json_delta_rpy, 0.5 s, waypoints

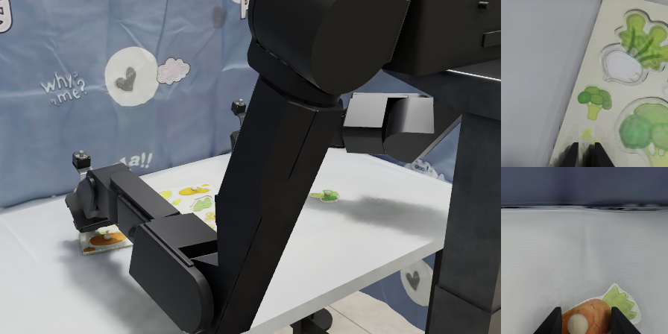R 635 -151 24, 71 -2 -70, -1 -100 2, 30. L 532 274 18, 69 -1 -72, -1 -100 0, 10. Camera -411 609 510, 74 -56 -37, -60 -80 0

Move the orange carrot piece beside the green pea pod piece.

{"right": {"position": {"x": -0.6, "y": 5.3, "z": -4.0}, "rotation": {"roll": 0.8, "pitch": 0.7, "yaw": 0.2}, "grip": 0.31}, "left": {"position": {"x": -3.3, "y": -0.1, "z": -7.8}, "rotation": {"roll": -0.3, "pitch": 0.9, "yaw": 0.1}}}
